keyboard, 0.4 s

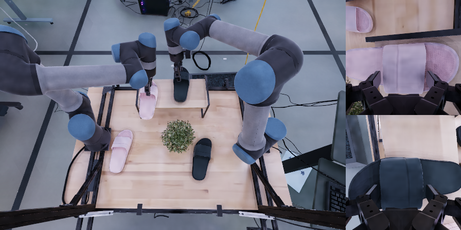R 31 836 636, 15 95 -29, -14 -27 -95, 78. L -141 832 540, -9 96 -26, 5 27 96, 78. Camera 1038, -1 91 42, 100 1 0

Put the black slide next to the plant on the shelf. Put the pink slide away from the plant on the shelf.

R> d4 r36 s32 i1 j1 z7 L> a12 r36 s28 i1 j2 z7
